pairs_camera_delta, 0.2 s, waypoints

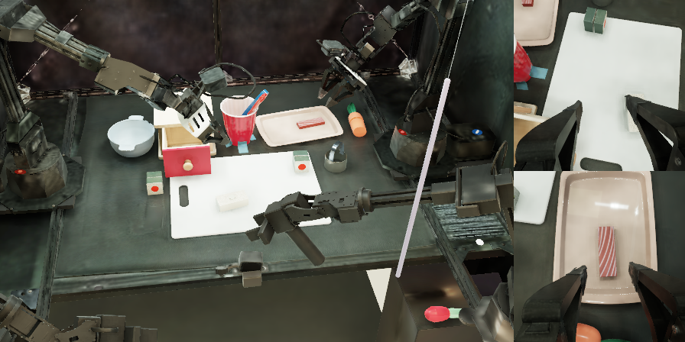R 186 -194 1596, -63 72 28, -33 -57 75, 42. L -80 -83 1327, 63 39 67, 38 60 -71, 43. Camera 938, 0 -78 -63

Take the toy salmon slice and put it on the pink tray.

done
